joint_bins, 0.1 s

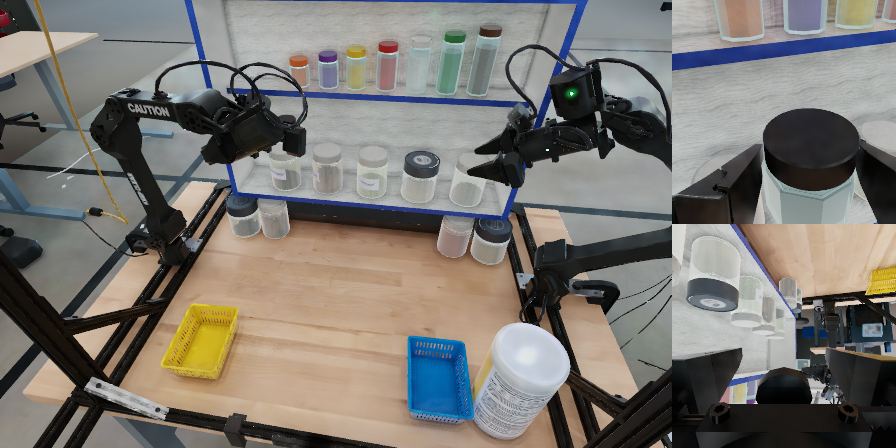R joints -16 40 66 -56 -1 0, 58 -252 349, 23 83 -50, -96 27 0, 80. L joints -11 84 87 -62 -76 -59, 102 143 377, 93 -30 -22, -31 -95 -1, 47. Camera -604 -89 740, 74 14 -66, 16 -99 -2

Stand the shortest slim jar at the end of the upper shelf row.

128 128 128 128 128 128 255 139 126 136 127 129 136 87
